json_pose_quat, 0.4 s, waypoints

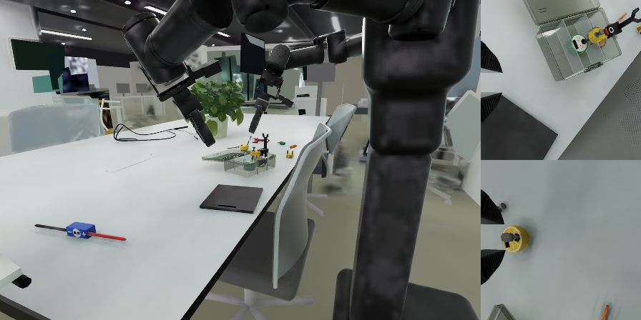R 504 -283 96, 32 17 -93, -25 96 9, 27. L 463 182 142, -25 -43 -87, -72 68 -13, 21. Camera 89 833 297, 38 -89 -28, -92 -39 -1
{"right": {"position": [0.504, -0.283, 0.096], "rotation": [0.174, -0.114, 0.976, 0.068], "gripper": 0.027}, "left": {"position": [0.463, 0.182, 0.142], "rotation": [0.204, 0.369, -0.893, 0.158], "gripper": 0.021}}

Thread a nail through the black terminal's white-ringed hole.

{"right": {"position": [0.508, -0.279, 0.072], "rotation": [0.177, -0.104, 0.977, 0.058]}, "left": {"gripper": 0.022}}
